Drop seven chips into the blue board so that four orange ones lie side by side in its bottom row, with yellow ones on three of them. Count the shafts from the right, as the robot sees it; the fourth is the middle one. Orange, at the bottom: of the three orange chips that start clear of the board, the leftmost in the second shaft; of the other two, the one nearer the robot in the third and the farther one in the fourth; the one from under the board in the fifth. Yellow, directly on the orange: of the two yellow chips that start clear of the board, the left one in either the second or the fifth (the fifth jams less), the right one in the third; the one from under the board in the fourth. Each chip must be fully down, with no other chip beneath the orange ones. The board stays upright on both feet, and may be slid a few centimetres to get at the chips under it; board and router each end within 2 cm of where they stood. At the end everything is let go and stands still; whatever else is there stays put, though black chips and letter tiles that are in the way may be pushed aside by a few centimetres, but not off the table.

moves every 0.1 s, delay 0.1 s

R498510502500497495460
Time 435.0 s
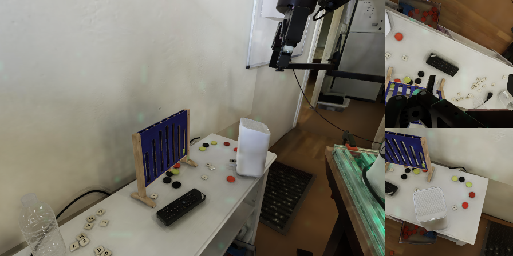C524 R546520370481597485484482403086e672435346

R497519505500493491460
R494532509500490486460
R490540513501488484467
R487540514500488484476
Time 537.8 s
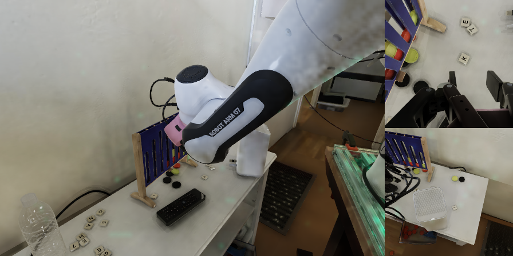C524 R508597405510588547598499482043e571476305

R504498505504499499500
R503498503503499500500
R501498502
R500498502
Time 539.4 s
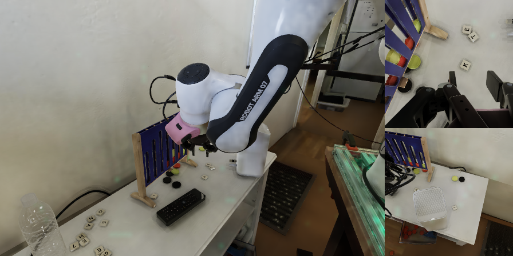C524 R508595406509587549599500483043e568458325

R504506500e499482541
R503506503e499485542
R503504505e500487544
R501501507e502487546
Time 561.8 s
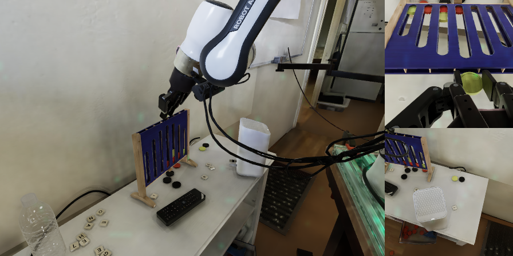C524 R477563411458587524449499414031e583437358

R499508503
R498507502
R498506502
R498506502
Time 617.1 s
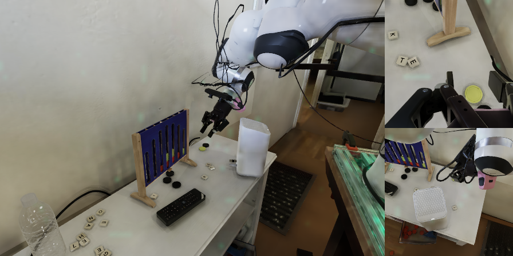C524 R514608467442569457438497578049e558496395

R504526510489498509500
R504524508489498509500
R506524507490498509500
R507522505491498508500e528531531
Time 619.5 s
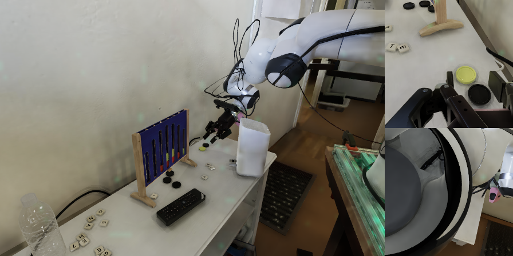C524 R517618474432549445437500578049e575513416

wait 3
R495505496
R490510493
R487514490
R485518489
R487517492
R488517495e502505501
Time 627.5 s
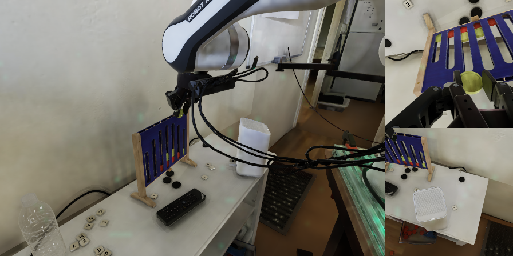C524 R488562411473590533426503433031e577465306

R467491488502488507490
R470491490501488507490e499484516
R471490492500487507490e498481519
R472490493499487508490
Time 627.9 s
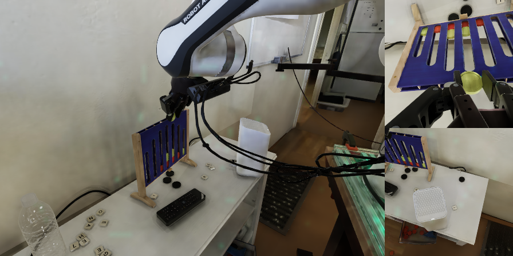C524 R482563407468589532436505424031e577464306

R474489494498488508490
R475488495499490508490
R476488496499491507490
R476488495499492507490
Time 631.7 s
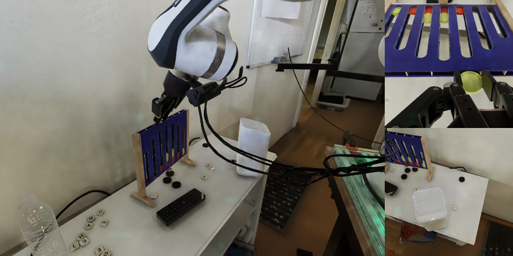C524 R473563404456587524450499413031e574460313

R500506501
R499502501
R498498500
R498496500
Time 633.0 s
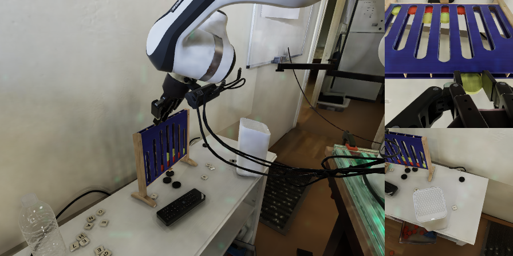C524 R473565405457587525450500413031e573461313

R501499498
R501499498499500500518
R501500498500500500518
R501500498500500500518
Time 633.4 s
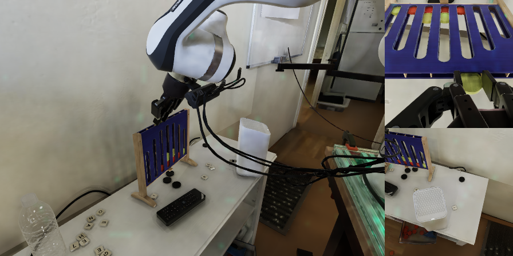C524 R473565405457587524450500413038e573461313

R501500498500500500510
hold
hold
hold
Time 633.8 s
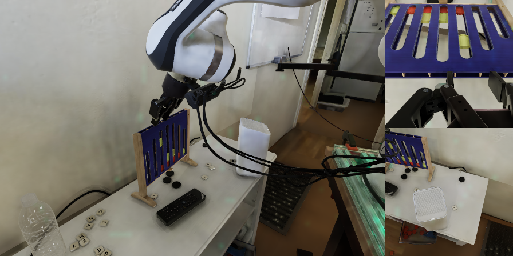C524 R473565404457587524450500413048e573461313

hold
hold
hold
hold
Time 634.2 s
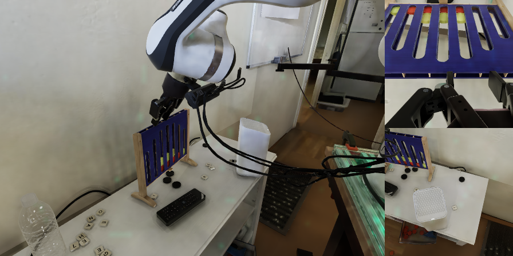C524 R473565404457587524450500413048e573461313

hold
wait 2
R506490496
R513482492
R520472487
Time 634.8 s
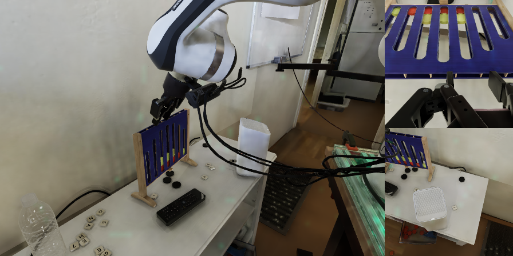C524 R474563404457587525450499414048e576459312

R525466483
R526468483
R524472484
R519480489
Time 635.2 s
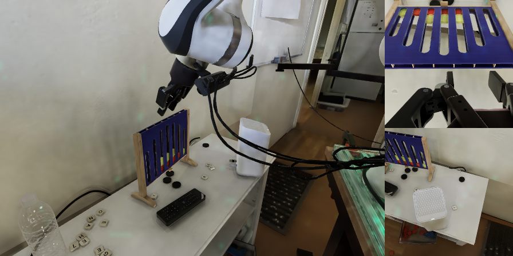C524 R480553400456586525450500414048e584454309

R514486493
R507492497
R503496499
R500497500
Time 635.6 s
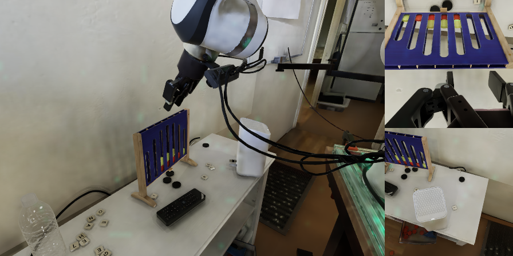C524 R484551398457587524450499414048e589450308

R498497501
R498496501
R497496500
R497496500
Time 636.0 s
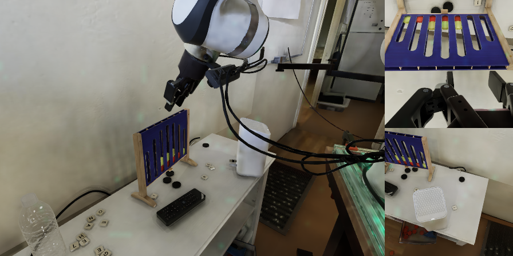C524 R485551398457587524450499414048e589450308

R497497500
R497497500
R497498500
R497499500
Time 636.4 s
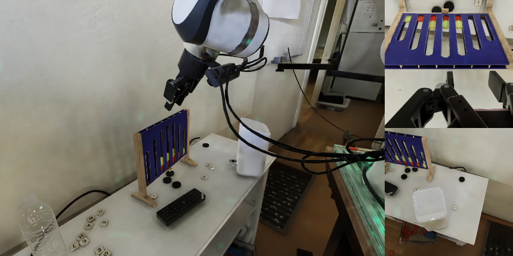C524 R484550398457587524450500413048e589450308

R498500500
hold
hold
hold
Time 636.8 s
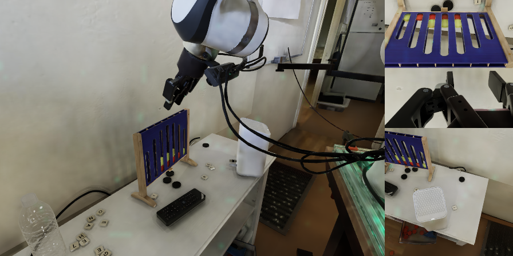C524 R484550398457587524450500413048e589450308

hold
hold
hold
hold
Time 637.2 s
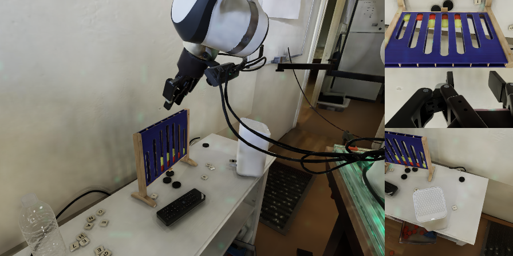C524 R484550398457587524450500413048e589450308

hold
hold
hold
hold
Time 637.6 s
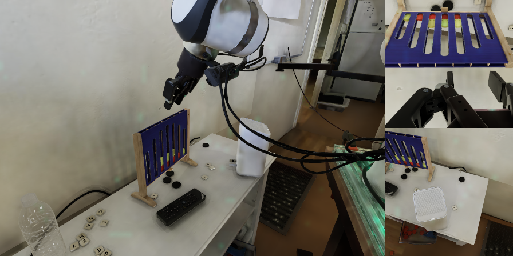C524 R484550398457587524450500413048e589450309

hold
hold
hold
hold
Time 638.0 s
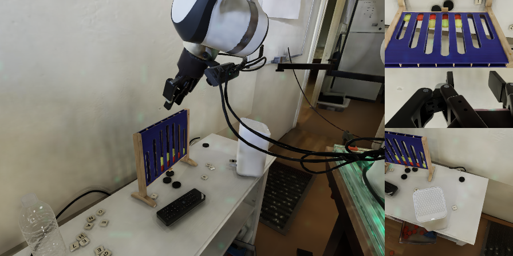C524 R484550398457587524450500413048e589450309

done
